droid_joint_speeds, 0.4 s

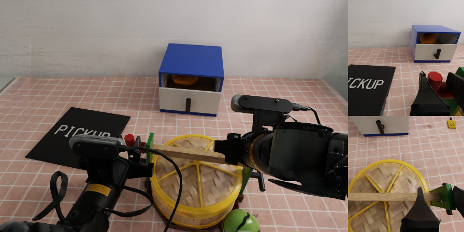R joints 56 82 -57 -44 58 86, 283 -121 174, 63 -10 -77, -17 -99 0, 46. L joints -54 89 -21 -50 -64 21, 316 127 161, 98 -15 -15, -16 -99 1, 35. Camera 15 33 510, 74 -1 -67, -1 -100 1

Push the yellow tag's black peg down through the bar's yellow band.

[-0.27, 0.06, -0.15, 0.11, -0.02, -0.26, 0.54, -0.15, -0.14, 0.06, -0.19, -0.01, 0.12, 0.64]
